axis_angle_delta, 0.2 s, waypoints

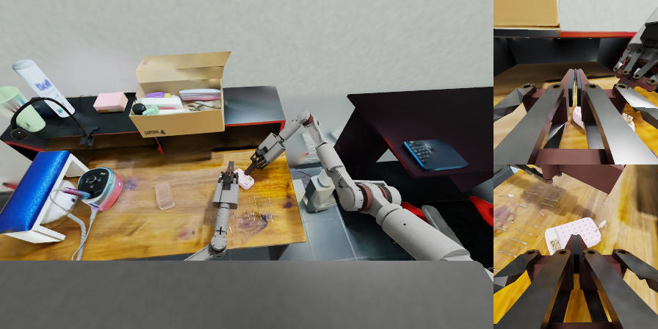R 584 -13 43, -31 63 -71, 90 44 1, 0. L 585 55 92, 99 -7 -12, -7 -100 0, 4. Base. Head 0 55. Camera 114 -3 765, 58 -1 -82, 0 -100 1

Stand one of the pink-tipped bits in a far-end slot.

right position: -0.2 -0.1 -0.3; rotation: -0.97 0.01 -0.24 0.3
left position: -0.1 -0.3 -0.8; rotation: 0.08 -0.88 0.47 0.5; gripper: 0.3
base: 0.0 0.0 0.0
head: 0.0 -0.1
